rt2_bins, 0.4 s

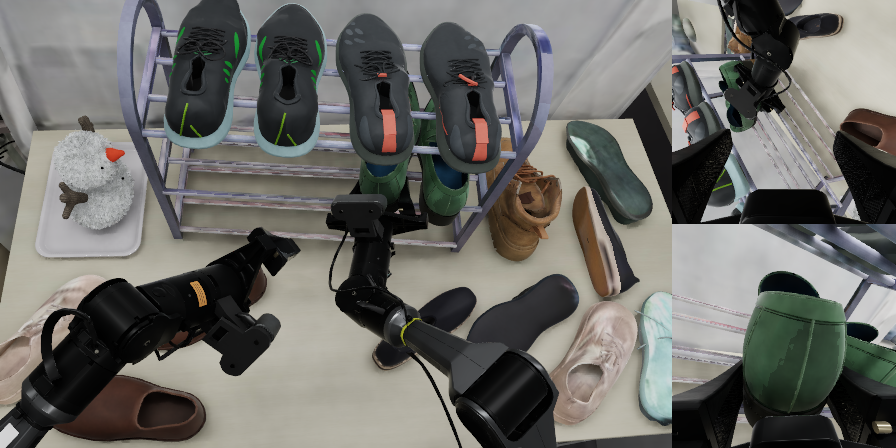R 455 -166 238, 95 -26 -15, -19 -91 37, 70. L 252 26 372, 46 -57 -68, -36 58 -73, 100. Camera -3 6 1046, 43 -10 -90, -5 -99 9

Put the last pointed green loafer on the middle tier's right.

0 127 127 122 149 127 128 177 128 128 128 128 128 128 0
